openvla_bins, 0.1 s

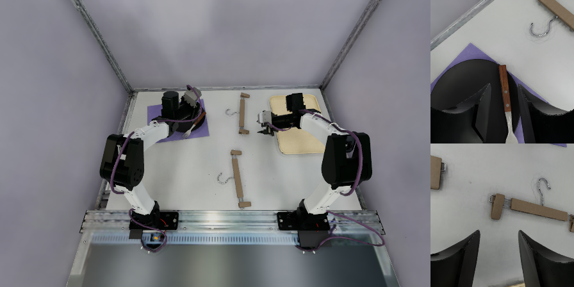R 202 -78 894, -81 8 58, -4 -100 8, 48. L -88 -164 924, 56 -46 68, 76 61 -21, 35. Camera 864, -3 -49 -87

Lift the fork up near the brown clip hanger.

128 128 128 128 128 128 133 128 130 131 125 128 124 101
